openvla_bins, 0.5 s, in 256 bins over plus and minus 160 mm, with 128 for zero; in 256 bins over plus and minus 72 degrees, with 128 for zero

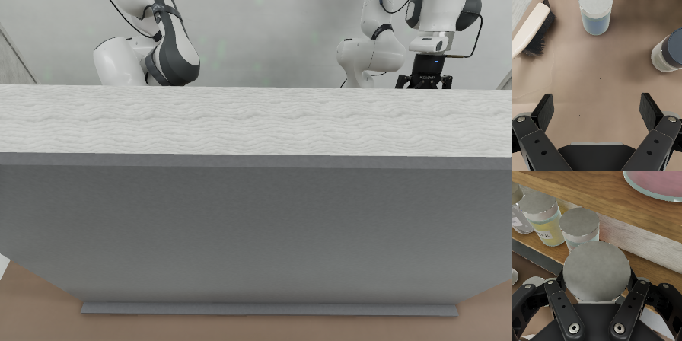R -189 50 673, 36 93 7, -89 36 -29, 77. L 477 -173 897, -1 91 42, -100 -1 0, 88. Camera 879, 1 -60 -80

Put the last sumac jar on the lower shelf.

62 119 152 128 147 152 107 128 128 128 128 128 128 255
